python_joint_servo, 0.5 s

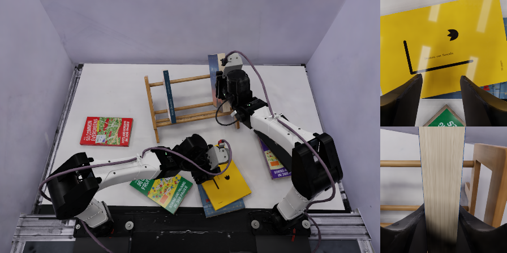R joints 26 97 69 6 13 6, 469 -114 206, 92 19 -35, 20 -98 -1, 28. L joints -62 91 54 -7 13 11, 170 -64 94, 16 -73 -67, -98 -21 0, 48. Camera -157 14 953, 51 -1 -86, -1 -100 0
right.servo_j([0.458, 1.685, 1.210, 0.102, 0.233, 0.111])
right.gripper.move(0.028)
left.servo_j([-1.078, 1.581, 0.948, -0.120, 0.222, 0.185])
left.gripper.move(0.048)

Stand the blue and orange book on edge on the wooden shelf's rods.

right.servo_j([0.458, 1.692, 1.190, 0.133, 0.246, 0.101])
right.gripper.move(0.000)
left.gripper.move(0.049)
